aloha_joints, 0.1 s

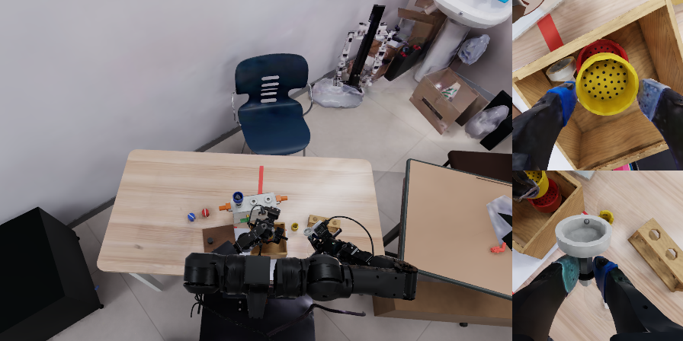R joints -9 87 -45 111 53 2 4, 216 -185 162, 51 49 -70, 69 -73 0, 12. L joints -19 -3 53 85 -14 31 74, 253 -28 87, 29 -12 -95, -35 -94 1, 50. Camera -176 15 1324, 50 2 -86, 4 -100 1
[-0.326, -0.056, 0.926, 1.484, -0.250, 0.548, 1.294, 0.54, -0.164, 1.512, -0.781, 1.932, 0.933, 0.042, 0.066, 0.13]

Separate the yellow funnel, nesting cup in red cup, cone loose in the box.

[-0.330, -0.045, 0.920, 1.447, -0.260, 0.537, 1.275, 0.39, -0.164, 1.512, -0.781, 1.932, 0.933, 0.042, 0.067, 0.00]
